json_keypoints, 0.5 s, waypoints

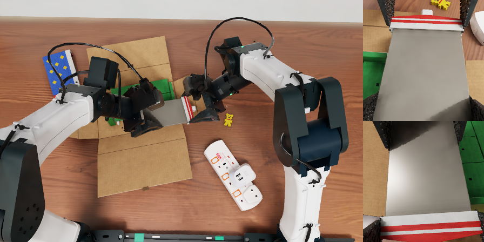R 361 -13 97, -23 77 -59, 96 28 -2, 83. L 335 85 106, 17 -69 -70, -97 -25 1, 78. Camera 43 1 750, 39 1 -92, 2 -100 -1
{"right": {"points": [389.1, -104.9, 168.2, 311.4, -26.8, 98.0, 410.6, 1.7, 95.9]}, "left": {"points": [314.5, 167.9, 190.1, 287.3, 72.7, 106.4, 382.1, 96.8, 105.4]}}

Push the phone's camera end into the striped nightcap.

{"right": {"points": [391.0, -110.8, 171.7, 323.3, -30.4, 99.0, 408.3, -7.7, 98.1]}, "left": {"points": [313.2, 174.1, 185.2, 306.9, 85.9, 99.3, 361.6, 101.1, 98.5]}}
